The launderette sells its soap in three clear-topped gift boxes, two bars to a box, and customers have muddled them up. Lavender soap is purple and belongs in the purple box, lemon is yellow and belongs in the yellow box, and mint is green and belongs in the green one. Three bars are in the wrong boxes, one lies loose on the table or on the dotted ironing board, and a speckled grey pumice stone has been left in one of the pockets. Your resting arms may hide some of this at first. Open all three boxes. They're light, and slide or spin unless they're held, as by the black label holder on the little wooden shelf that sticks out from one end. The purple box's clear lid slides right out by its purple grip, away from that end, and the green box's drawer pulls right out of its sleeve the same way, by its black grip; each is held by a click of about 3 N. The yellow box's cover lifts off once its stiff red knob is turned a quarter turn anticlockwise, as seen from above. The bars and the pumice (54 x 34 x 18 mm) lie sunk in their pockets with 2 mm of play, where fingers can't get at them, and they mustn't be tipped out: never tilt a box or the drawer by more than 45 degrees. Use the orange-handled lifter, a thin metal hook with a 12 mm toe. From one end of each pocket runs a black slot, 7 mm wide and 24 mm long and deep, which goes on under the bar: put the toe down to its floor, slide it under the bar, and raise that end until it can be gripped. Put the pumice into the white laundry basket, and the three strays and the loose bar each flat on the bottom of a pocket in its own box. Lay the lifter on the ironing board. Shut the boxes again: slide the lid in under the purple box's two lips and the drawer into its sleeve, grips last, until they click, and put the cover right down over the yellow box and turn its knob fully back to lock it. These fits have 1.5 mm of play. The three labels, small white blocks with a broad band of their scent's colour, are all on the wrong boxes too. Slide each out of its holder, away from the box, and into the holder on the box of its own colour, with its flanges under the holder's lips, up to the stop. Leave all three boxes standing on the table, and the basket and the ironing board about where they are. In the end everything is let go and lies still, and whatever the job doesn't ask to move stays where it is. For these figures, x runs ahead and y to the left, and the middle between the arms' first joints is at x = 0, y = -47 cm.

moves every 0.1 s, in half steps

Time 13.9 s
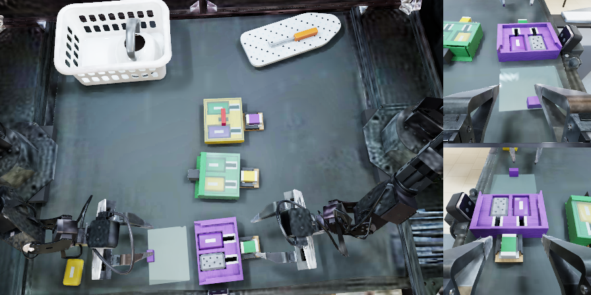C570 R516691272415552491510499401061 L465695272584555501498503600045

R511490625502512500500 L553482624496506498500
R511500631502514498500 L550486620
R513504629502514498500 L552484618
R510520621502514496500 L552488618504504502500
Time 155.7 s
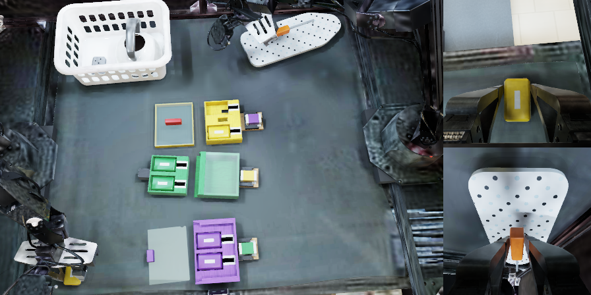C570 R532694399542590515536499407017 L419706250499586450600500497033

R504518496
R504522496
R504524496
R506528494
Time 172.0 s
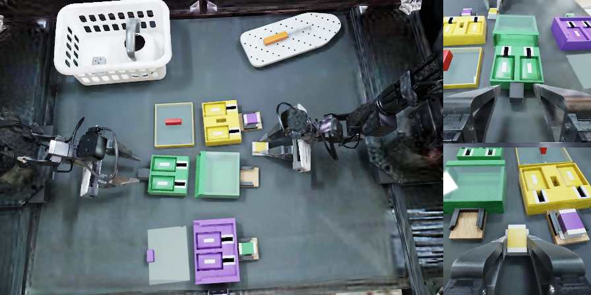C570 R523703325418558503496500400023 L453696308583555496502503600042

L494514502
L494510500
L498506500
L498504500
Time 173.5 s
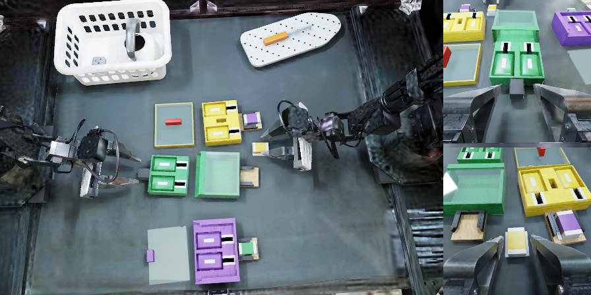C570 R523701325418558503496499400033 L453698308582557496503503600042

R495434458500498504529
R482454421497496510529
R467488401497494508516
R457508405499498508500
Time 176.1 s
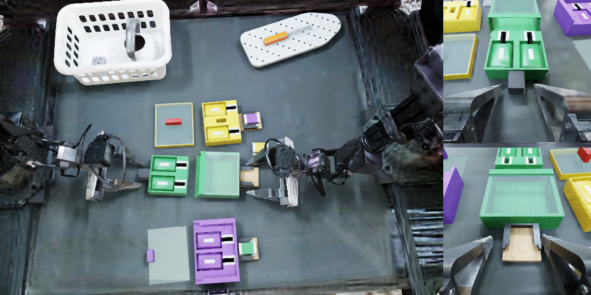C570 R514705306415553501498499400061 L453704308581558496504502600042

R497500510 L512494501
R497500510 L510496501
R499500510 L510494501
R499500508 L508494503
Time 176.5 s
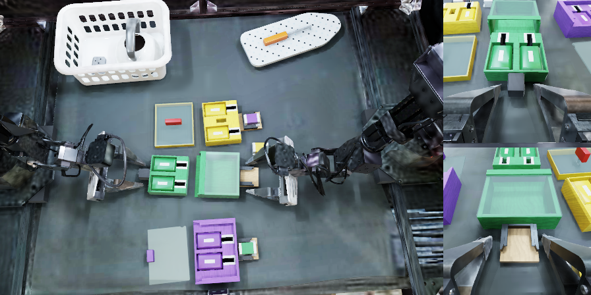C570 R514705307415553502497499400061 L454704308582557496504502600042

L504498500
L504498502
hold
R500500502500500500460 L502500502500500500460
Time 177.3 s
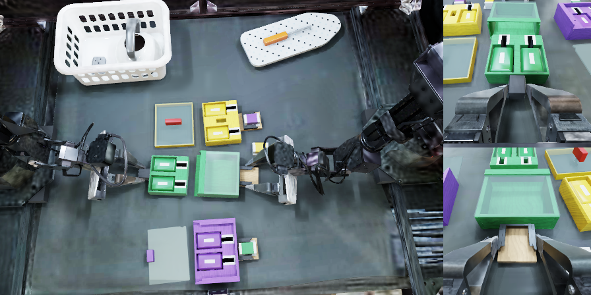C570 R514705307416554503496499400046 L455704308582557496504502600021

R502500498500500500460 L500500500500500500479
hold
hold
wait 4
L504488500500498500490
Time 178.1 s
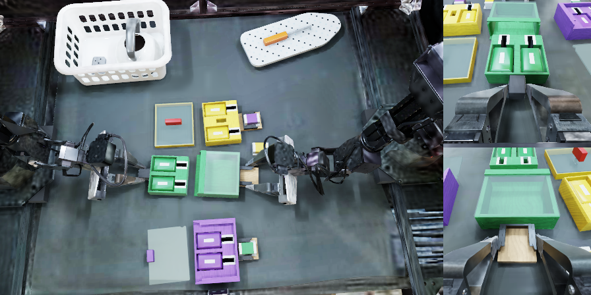C570 R514705307416554503496499400046 L455704308582557496503502600021

L508478499500494500490
L525482494500486500490
L541490487500482498490
L533494486500490498490
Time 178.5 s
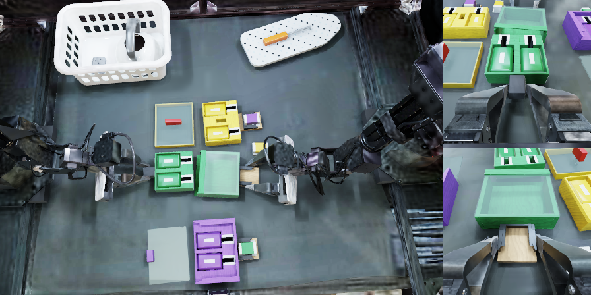C570 R514705307416554503496499400046 L459702308582557503494503600021

L517498491
L506500496
L504500496
L504498494
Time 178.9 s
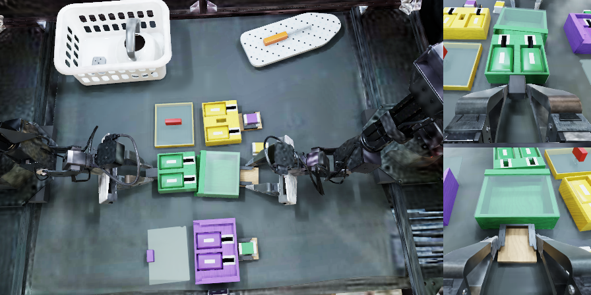C570 R514705307416554503496499400046 L460702308582557504492503600021

L502498494
L502500496
L502498496
hold
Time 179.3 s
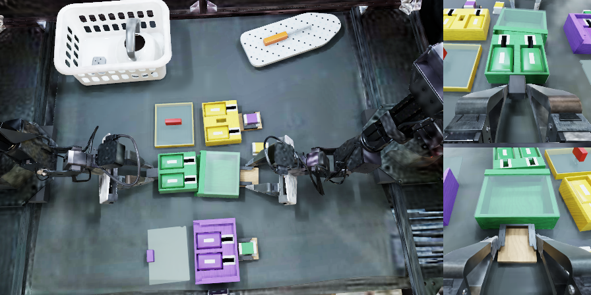C570 R514705307416554503496499400046 L460702308582557504493503600021

hold
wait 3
L502502502
L504506502500504502490
L506508502
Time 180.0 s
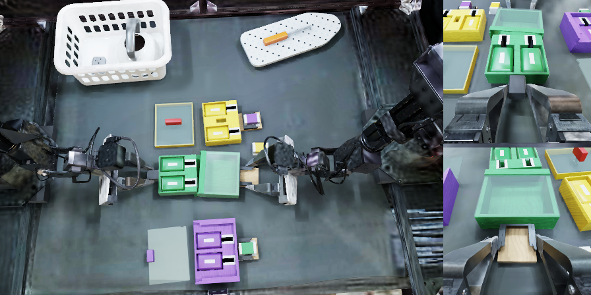C570 R514705307416554503496499400046 L461702307582557502496502600021

L508510507
L508508507
L510506503
L510504501500498502490
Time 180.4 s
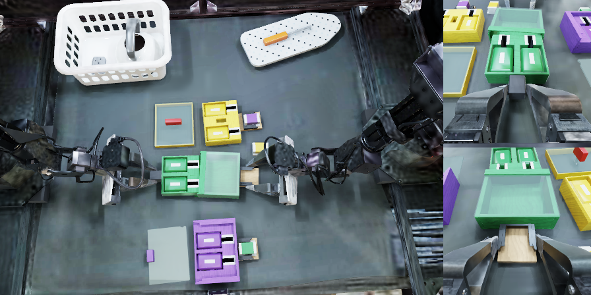C570 R514705307416554503496499400046 L462702307582558502496502600021

L510504501
L512502503500504502490
L514504505500506502490
L512502505500506500490
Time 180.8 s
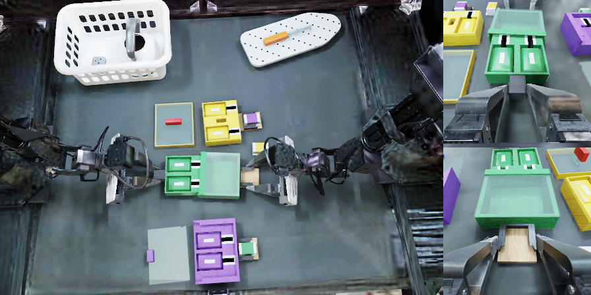C570 R514705307416554502497499400046 L464702307581558501498502600021

L510504505500506500490
L512504507500506502490
L514502507500506500490
L514504507498506500490
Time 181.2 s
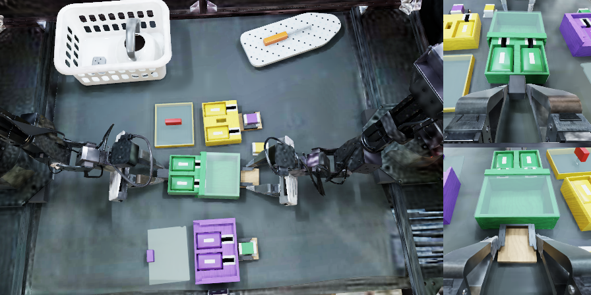C570 R514705307416554502497499400046 L466703308581558498502502600021

L514504507498506500490
L514502507
L514502505
L516502503
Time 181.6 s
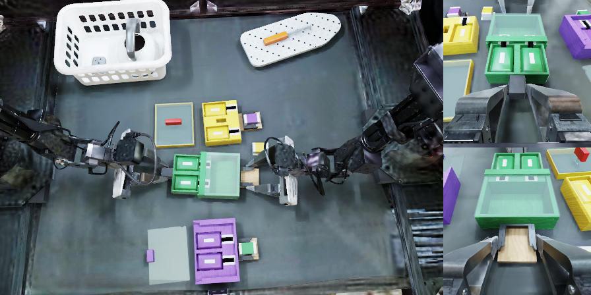C570 R514705307416554502497499400046 L469703309581558495504502600021

L514502503
L516502503
L516504503
L516502503
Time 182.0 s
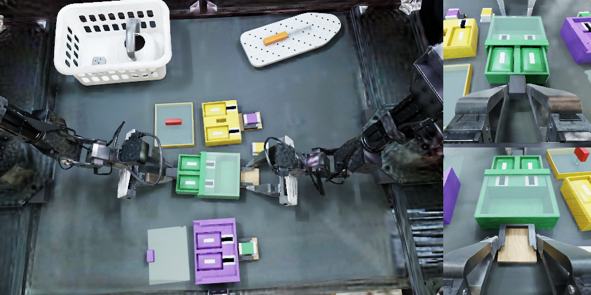C570 R514705307416554502497499400046 L471703309581558495504502600021

L516502503
L516502501
L514502503
L516502503
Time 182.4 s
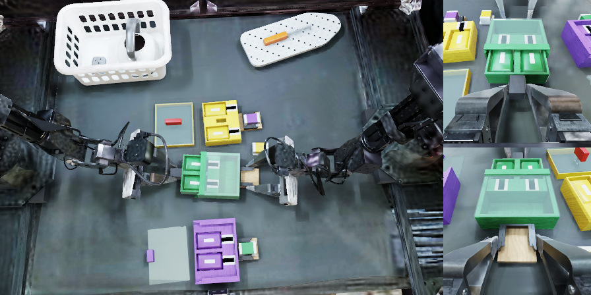C570 R514705307416554502497499400046 L474703308581558495504502600021

L518502503
L516502501
L516502503500500498490
L516502503
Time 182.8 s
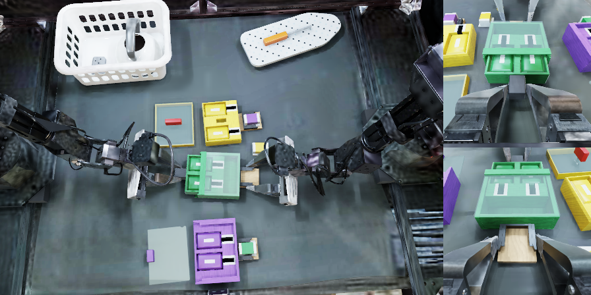C570 R514705307416554502497499400046 L476703308582558495504502600021

L516502501
L518500501
L516502501
L514502501
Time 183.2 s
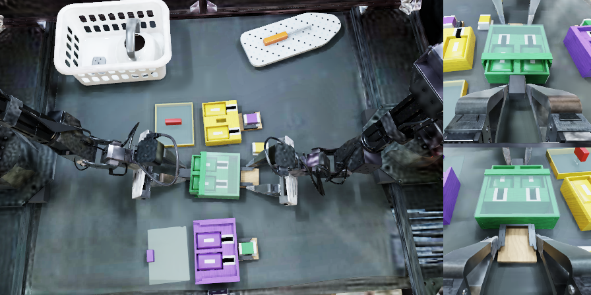C570 R514705307416554502497499400046 L479703308582557495504502600021

L516500501
L518500501
L516502501
L516500501
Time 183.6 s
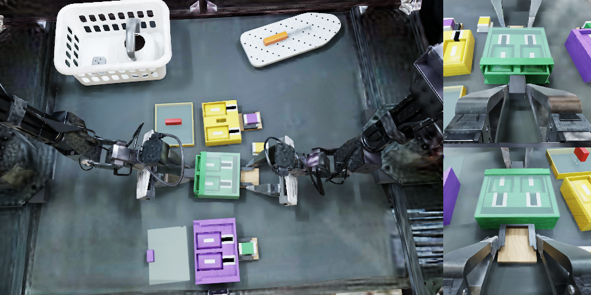C570 R514705307416554502497499400046 L481703308582557495504502600022

L518502501
L520500501
L500500500
L500500500
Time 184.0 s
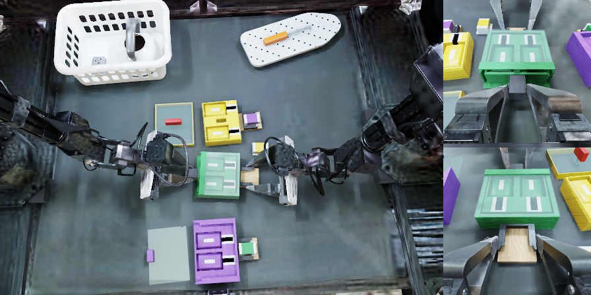C570 R514705307416554502497499400046 L483703308582557495504502600022

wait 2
L506500502
L512500503
L512500501
L514500499498500498490
L516502499
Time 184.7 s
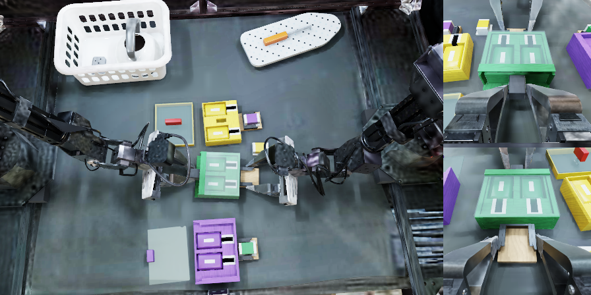C570 R514705307416554502497499400046 L484703308582557495504502600022

L500500500500500500490
hold
hold
hold
R498500500500498500517
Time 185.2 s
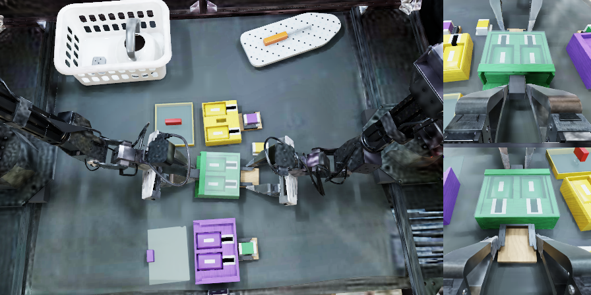C570 R514705307416554502497499400046 L484703308582557495504502600022

R500498500500500500517
R498500500500500500515
R501500492
R501500492
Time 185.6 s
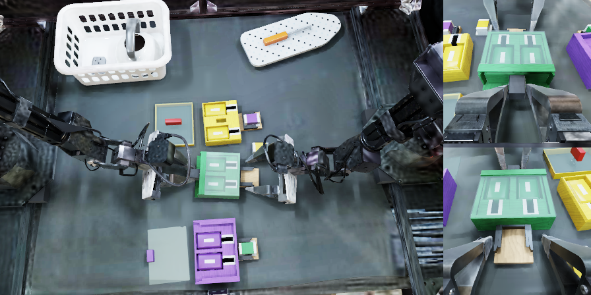C570 R514705308416554503495499400061 L484703308582557495504502600022

R500498494
R500500494
R509468481502498500481
R516436465502496502481
R515436423502492502489
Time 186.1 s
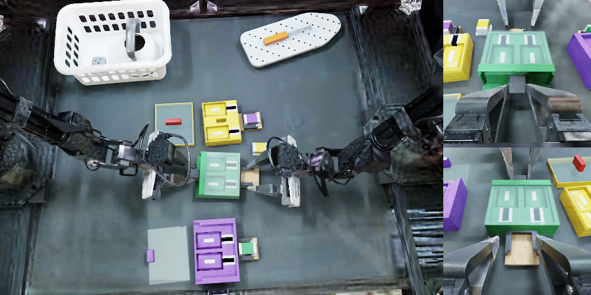C570 R515699304415553503497501400044 L484703308582557495504502600022

R515458395504488500500
R511472374500488498500
R505474370498492496500
R501476372494496494500
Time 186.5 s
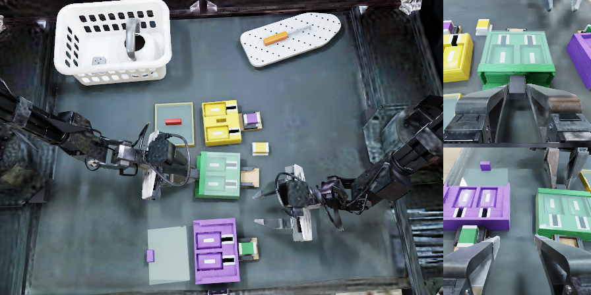C570 R517693282416554497505503400043 L484703308582557495504502600022

R501482370491498489500
R497512404493502489500
R491538435495504492500
R490534469
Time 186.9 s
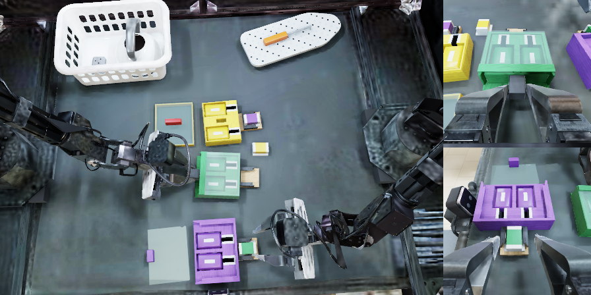C570 R516694267419558495505499400043 L484703308582557495504502600022

R493516489
R496504494
R498500494
R498500494
R498500494
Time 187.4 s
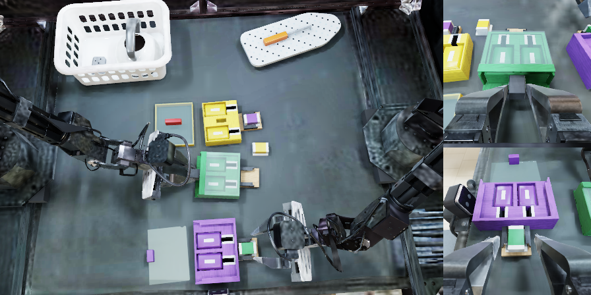C570 R516696266419559496504499400043 L484703308582557495504502600022

hold
hold
hold
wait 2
R494512502
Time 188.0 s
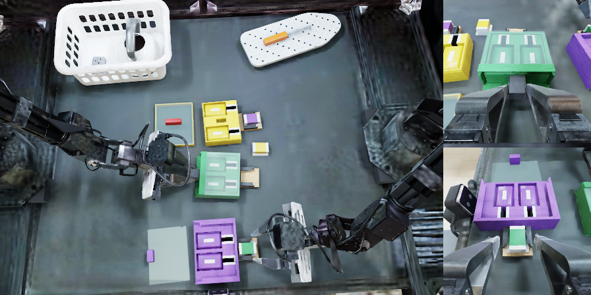C570 R515697266419558496504499400043 L484703308582557495504502600022

R488524501
R486528501500498502500
R484526505
R487518509
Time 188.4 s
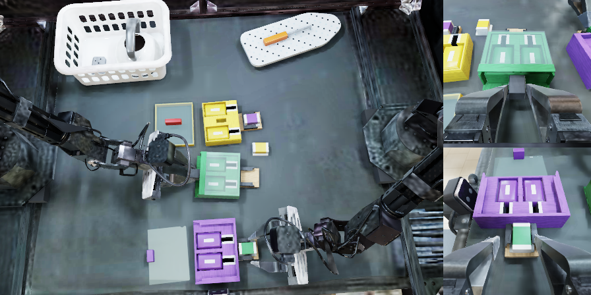C570 R514701264419558494506498400043 L484703308582557495504502600022

R491508509
R493500510
R493500508
R495500510
R495500510
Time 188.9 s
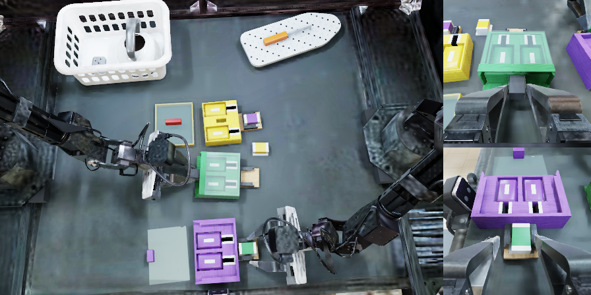C570 R514702264419558494506499400043 L484703308582557495504502600022

R495500510
R498500506
hold
hold
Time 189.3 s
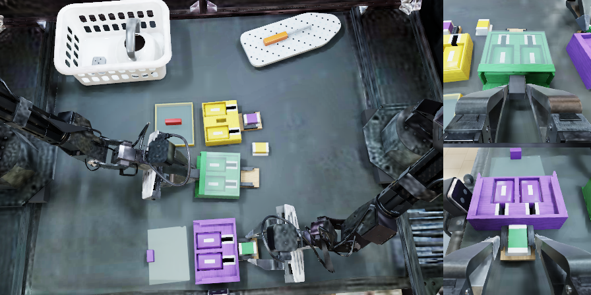C570 R513702265419558495505499400043 L484703308582557495504502600022

R502500500500500498460
R500498500500500500460
R500498500500500500472
R500498500500500500478
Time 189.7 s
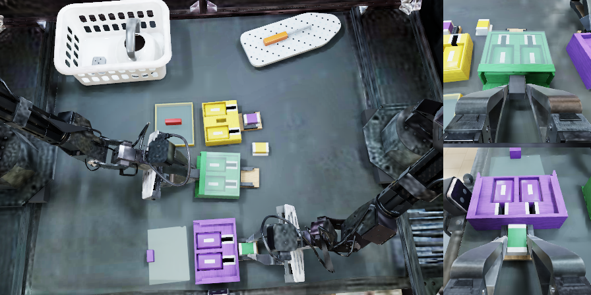C570 R513702266419558495505498400023 L484703308582557495504502600022

R500498500502500500478
R500498500500500500478
hold
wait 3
R512498499
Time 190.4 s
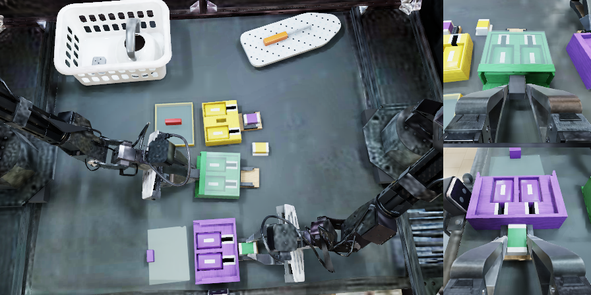C570 R513702266419558495505499400023 L484703308582557495504502600022

R526498500
R536500501
R542500501
R544496499
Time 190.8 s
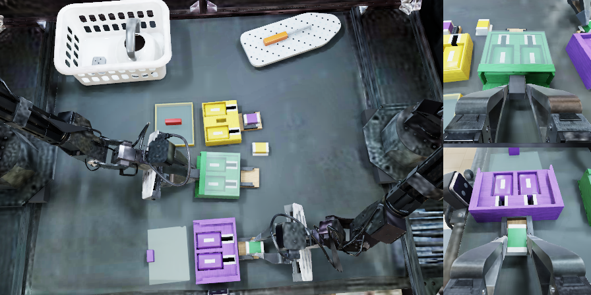C570 R518702266419558496504498400023 L484703308582557495504502600022

R544492501
R538472503
R534456506
R526468552504498500490
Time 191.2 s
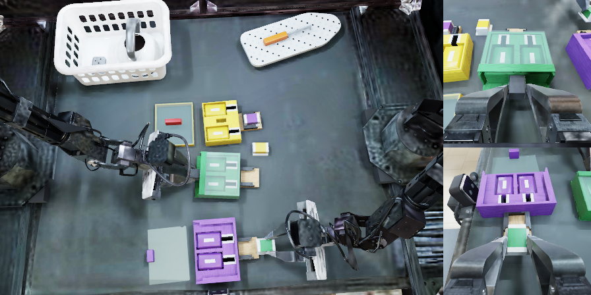C570 R523696267418557495504498400023 L484703308582557495504502600022

R524484592
R519502624506502500490
R516510637506506498490
R520514638504510498490
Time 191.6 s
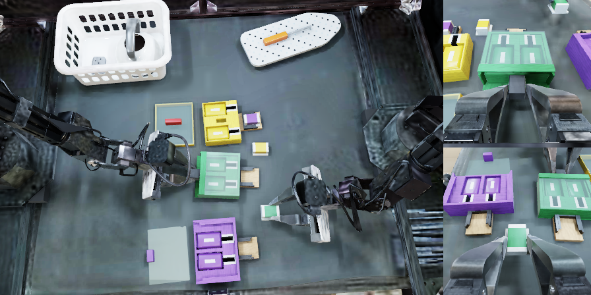C570 R526694287418557498502498400023 L484703308582557495504502600022

R520516638502512496490
R513532607502510496490
R505546577504504494490
R505540538504500494490
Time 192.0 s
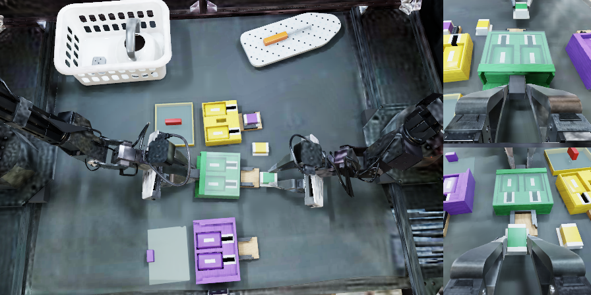C570 R526697305418557503495497400023 L484703308582557495504502600022

R507526517504498496490
R510518507504498496490
R510516507504498496490
R512518507504498494490
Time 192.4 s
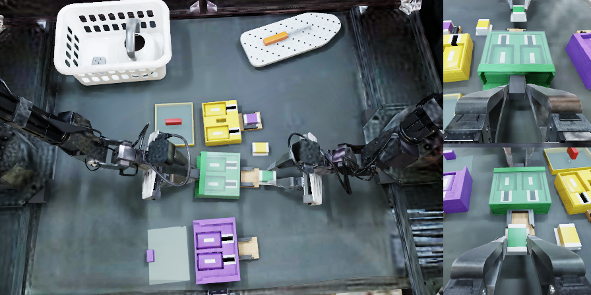C570 R526698305417556502496498400023 L484703308582557495504502600022

R512518507504500494490
R508512505
R504506504
R504504502
